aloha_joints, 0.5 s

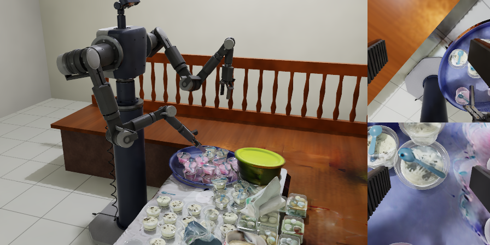R joints -77 97 32 -86 -10 59 27, 406 120 103, 55 41 -73, 59 -81 -1, 74. L joints -130 -106 89 -103 23 145 -32, 458 407 337, -5 1 -100, 64 -76 -4, 75. Camera 936 -1681 945, -32 88 -34, 94 34 0
[-2.269, -1.849, 1.554, -1.794, 0.395, 2.533, -0.557, 1.00, -1.344, 1.695, 0.556, -1.498, -0.177, 1.024, 0.463, 0.98]

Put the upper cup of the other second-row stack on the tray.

[-2.263, -1.853, 1.557, -1.798, 0.397, 2.529, -0.559, 1.00, -1.312, 1.513, 0.634, -1.769, -0.109, 1.197, 0.526, 1.00]
